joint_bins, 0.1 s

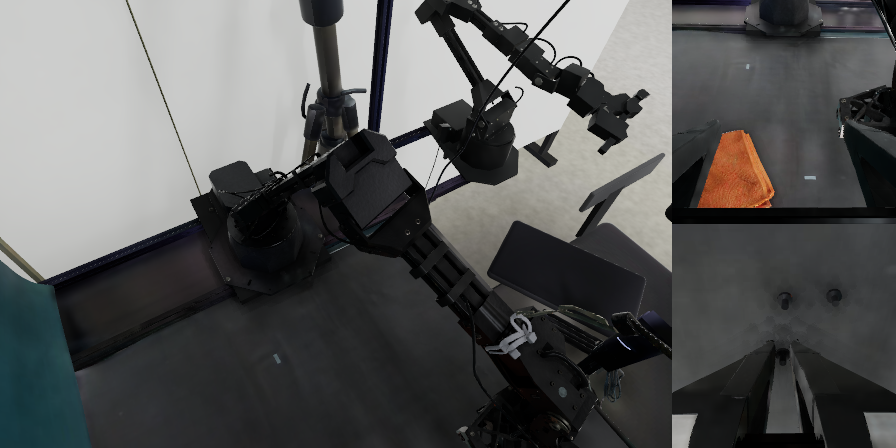R joints 17 39 -16 3 76 16, -152 -18 28, 0 -16 -99, 100 0 0, 6. L joints 0 -55 68 -2 -15 0, 0 182 274, 0 -98 -20, -100 0 2, 66. Camera 122 -2 712, -30 -52 -80, -86 50 0

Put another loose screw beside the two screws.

128 129 128 128 127 128 2 128 128 128 128 128 128 255
